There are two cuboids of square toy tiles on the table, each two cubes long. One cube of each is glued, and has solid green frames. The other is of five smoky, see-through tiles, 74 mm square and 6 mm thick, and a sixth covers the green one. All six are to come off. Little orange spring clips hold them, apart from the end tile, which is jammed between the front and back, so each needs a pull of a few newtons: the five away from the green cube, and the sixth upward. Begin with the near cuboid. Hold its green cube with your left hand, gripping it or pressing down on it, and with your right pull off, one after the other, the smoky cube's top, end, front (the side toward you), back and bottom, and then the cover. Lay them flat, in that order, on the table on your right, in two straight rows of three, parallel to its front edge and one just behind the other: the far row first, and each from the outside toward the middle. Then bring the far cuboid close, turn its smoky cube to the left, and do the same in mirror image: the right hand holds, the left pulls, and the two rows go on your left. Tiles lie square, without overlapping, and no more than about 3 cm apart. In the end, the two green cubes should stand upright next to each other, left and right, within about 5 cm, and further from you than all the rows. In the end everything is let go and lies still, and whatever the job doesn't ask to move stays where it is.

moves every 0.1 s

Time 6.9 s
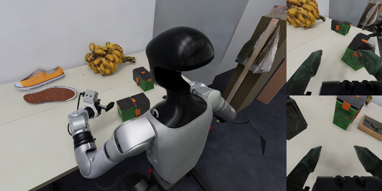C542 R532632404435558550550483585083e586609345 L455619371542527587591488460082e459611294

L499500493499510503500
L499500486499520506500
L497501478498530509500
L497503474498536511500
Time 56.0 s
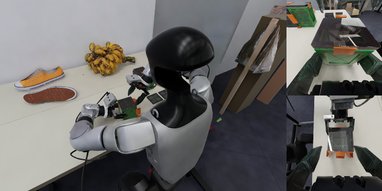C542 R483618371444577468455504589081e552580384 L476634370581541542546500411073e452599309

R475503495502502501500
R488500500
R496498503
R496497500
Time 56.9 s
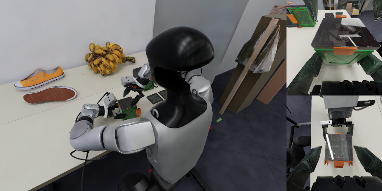C542 R479618370443577470457503590081e547581384 L476634370581541542546500411073e452599309

R499499500
hold
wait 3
R501505502
R501509504500501500500
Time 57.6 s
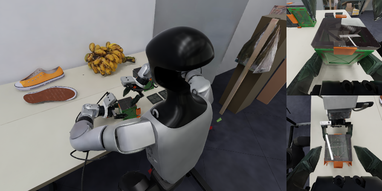C542 R479619370443576471457502590081e547582384 L476634370581541542546500411073e452599309

R501512503
R501513502
R501509500
R500505500
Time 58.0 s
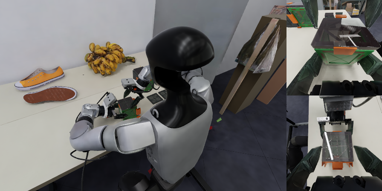C542 R479622371442576471458502591081e548583383 L476634370581541542546500411073e452599309

R500503499500500500481
R500502499500500499481
R500502499500500500489
R501502500500501500489
R500502499500500500489
R500496500
R501490501
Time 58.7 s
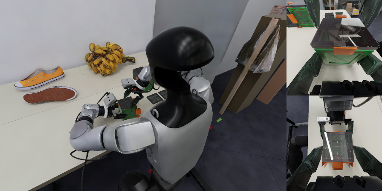C542 R479622371443577471458502591074e548583383 L476634370581541542546500411073e452599309

R501482500
R500474501
R500479501
R501492499
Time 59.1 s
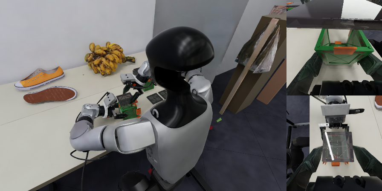C542 R478615371442577473458500591074e547580384 L476634370581541541545500411073e452599309

R502498499
R501498499
R501498499
R501498500
hold
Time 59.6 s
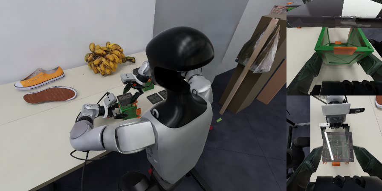C542 R479615371442577473458501591074e547580384 L476634370581541541545500411073e452599309

hold
hold
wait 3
R517500504
R534501508
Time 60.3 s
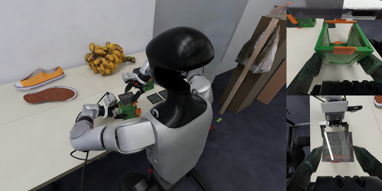C542 R482615374442577474460501592074e551579383 L476634370581541541545500411073e452599309

R551502510
R558503507499497501490
R561511508500495501490
R558518507500493502490
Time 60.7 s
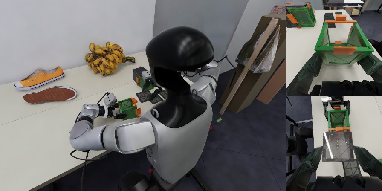C542 R505618379443577473462504592074e572576378 L476634370581541541545500411073e452599309

R553529506501491502490
R549536507501490503490
R544540508501491502490
R543540508501492502490
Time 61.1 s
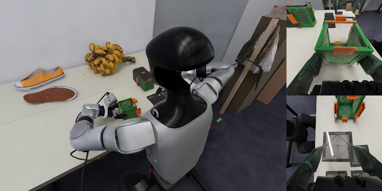C542 R522630382443576468453502588074e582575371 L476634370581541541545500411073e452599309

R530533505501494501490
R519528502501497500490
R509524499
R506524497e500518500
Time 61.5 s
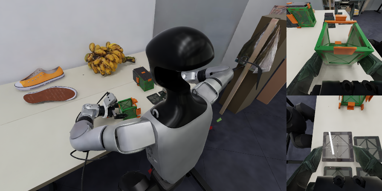C542 R528639383444576466449501586074e582579370 L476634370581541541545500411073e452599309

R505517498e501514499
R504509500
R503503501500500499514
R503504497499500499509
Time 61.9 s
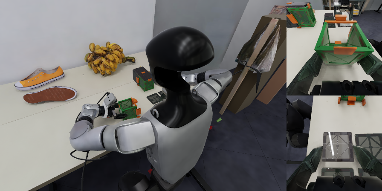C542 R528642384443576468450500587078e582582370 L476634370581541541545500411073e452599309

R504504496498500499506
R504504497
R503503498
R502502498
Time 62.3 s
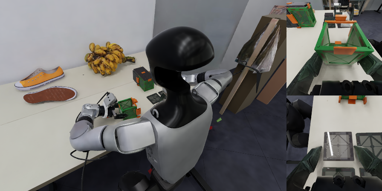C542 R528642383444576467450501587081e582582370 L476634370581541541545500411073e452599309

R501493497
R501483498
R500485499
R497491500
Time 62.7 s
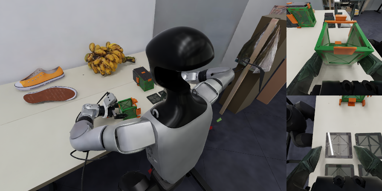C542 R529639383445576467450502587081e583580369 L476634370581541541545500411073e452599309

R497496500
R498497501
R498497501
R499497501
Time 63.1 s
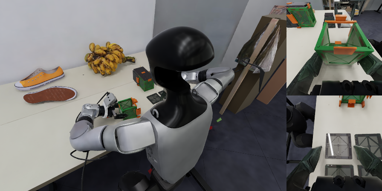C542 R529639383444576467450502587081e583580369 L476634370581541541545500411073e452599309

hold
hold
hold
hold
L498492501499497500490
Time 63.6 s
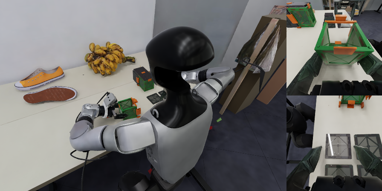C542 R529638383444576467450502587081e583579369 L476634370581541541546500411073e451599308

L497483502499496500490
L492484509500486499490
L488486517503477498490
L484487523505471498490
